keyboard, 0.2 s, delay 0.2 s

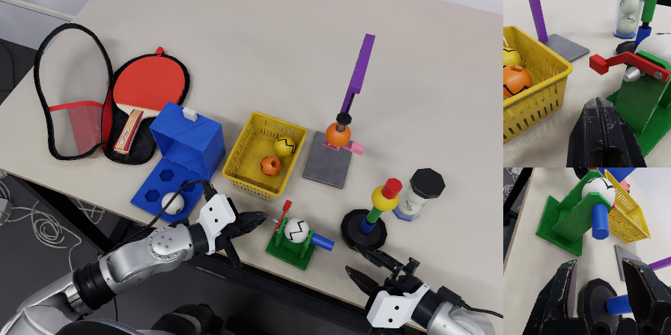R 162 609 167, -68 33 66, 29 -70 65, 35. L 16 632 248, 87 24 42, 44 -1 -90, 0. Camera 687, 0 88 48, 100 0 0

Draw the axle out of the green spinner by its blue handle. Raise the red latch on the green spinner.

R> a12 f2 w9 x1 L> d11 f5 w5 e1
